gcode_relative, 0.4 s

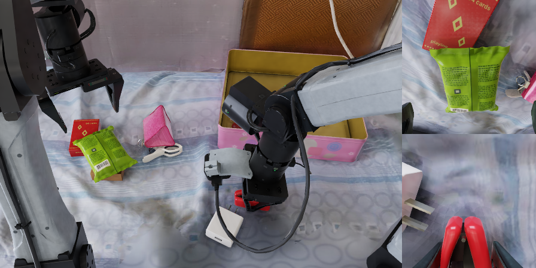R 174 -49 14, 1 16 -99, 100 -6 0, 39. L 301 249 106, -18 -9 -98, 53 -85 -2, 98. Camera -156 51 548, 67 -2 -74, -2 -100 0

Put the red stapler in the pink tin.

T1 G91 G1 X-1.6 Y-1.9 Z27.6 A-0.3 B0.2 C0.0 S33.6
T2 G91 G1 X-0.9 Y-0.4 Z-1.0 A-0.1 B0.5 C0.1 S98.2
